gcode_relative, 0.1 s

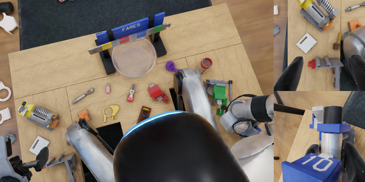R 1 -330 225, -35 -57 -74, -27 82 -50, 30. L 188 320 345, 49 -14 -86, -15 -99 7, 71. Camera 118 34 942, 21 -9 -97, -38 -92 0

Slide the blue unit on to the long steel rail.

T1 G91 G1 X-1.0 Y0.0 Z0.1 A0.0 B0.2 C0.0 S0.0
T2 G91 G1 X0.0 Y0.0 Z0.0 A0.0 B0.0 C0.0 S70.4
